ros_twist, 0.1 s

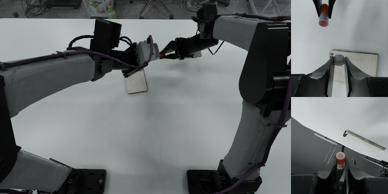R 449 -64 74, 18 68 -71, -88 -22 -43, 14. L 390 22 85, 40 -69 -61, -92 -25 -31, 18. Camera 56 -1 555, 40 1 -92, 1 -100 -1

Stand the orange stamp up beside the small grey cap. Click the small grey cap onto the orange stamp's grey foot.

right_twist: {linear: {x: 0.000, y: 0.000, z: 0.000}, angular: {x: 0.00, y: 0.00, z: 0.00}}
right_gripper: {position: 0.000}
left_twist: {linear: {x: 0.002, y: 0.009, z: 0.003}, angular: {x: -0.02, y: 0.00, z: 0.02}}
left_gripper: {position: 0.000}
